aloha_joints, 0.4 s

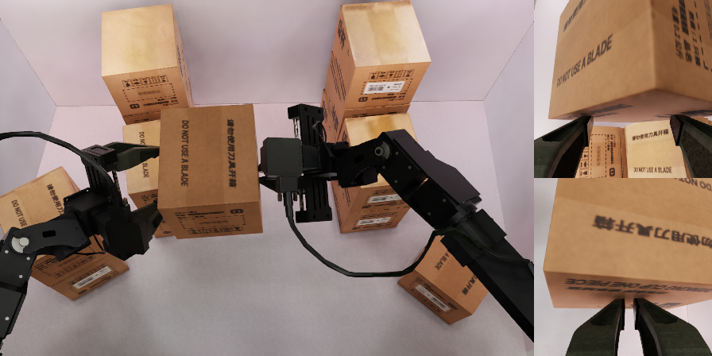R joints 30 -10 10 -146 -56 100, 307 5 398, 21 69 -69, 94 6 35, 6. L joints -7 -36 40 128 -42 -56, 300 153 396, 64 -62 -46, -63 -6 -78, 69. Camera 11 1 985, 44 0 -90, 0 -100 0
[-0.127, -0.631, 0.703, 2.236, -0.725, -0.984, 1.00, 0.529, -0.171, 0.179, -2.551, -0.972, 1.738, 0.09]

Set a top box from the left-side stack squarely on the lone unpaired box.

[-0.595, -0.430, 0.593, 2.304, -0.488, -1.111, 1.00, 0.316, -0.456, 0.476, -2.529, -1.029, 1.699, 0.08]
